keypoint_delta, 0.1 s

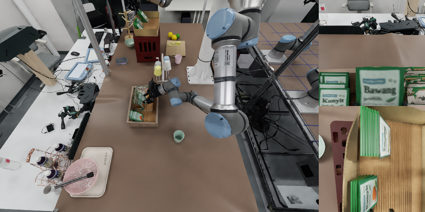R -220 573 1533, 34 94 -1, 94 -34 -3, 24. L -134 871 681, -79 62 1, 2 0 100, 65. Camera 1013, -1 82 57, 100 1 0

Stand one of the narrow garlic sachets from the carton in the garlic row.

R499495500500499500500500500 L501491499500500483501500517
